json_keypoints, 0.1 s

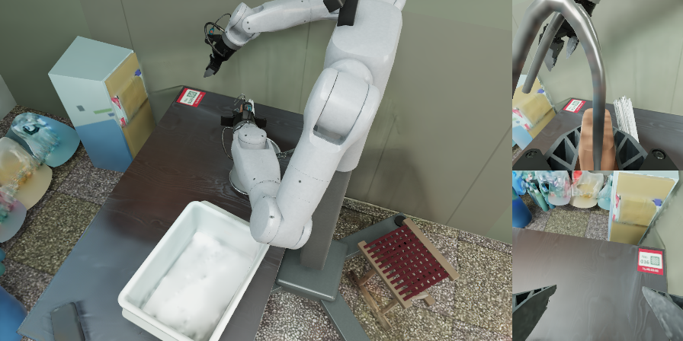R 515 -265 359, 57 9 -81, 14 -99 -1, 82. L 333 -98 353, 46 -82 -34, -89 -42 -18, 15. Camera -41 822 1327, 20 -58 -79, -95 -33 0
{"right": {"points": [445.9, -275.6, 456.3, 507.3, -214.3, 358.9, 522.1, -315.4, 358.2]}, "left": {"points": [278.2, 0.2, 394.7, 317.8, -105.5, 350.3, 348.5, -90.9, 356.4]}}

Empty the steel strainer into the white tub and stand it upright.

{"right": {"points": [446.0, -275.5, 456.6, 507.3, -214.2, 359.1, 522.1, -315.3, 358.4]}, "left": {"points": [280.3, 1.2, 415.5, 328.1, -102.2, 376.6, 345.8, -93.7, 380.7]}}
